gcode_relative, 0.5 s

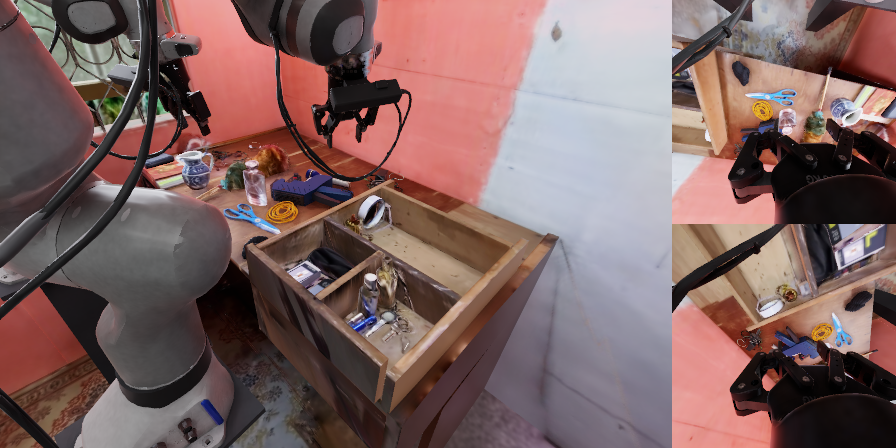R 502 -201 272, 23 22 -95, -85 52 -8, 64. L 319 124 267, 20 2 -98, -12 99 -1, 82. Camera -49 -660 538, 62 54 -57, 66 -75 1

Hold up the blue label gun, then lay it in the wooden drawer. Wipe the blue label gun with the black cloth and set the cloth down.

T1 G91 G1 X32.6 Y36.1 Z-26.0 A-2.2 B1.7 C13.8 S56.7
T2 G91 G1 X-6.7 Y-52.8 Z-25.4 A-0.6 B3.8 C1.9 S77.6
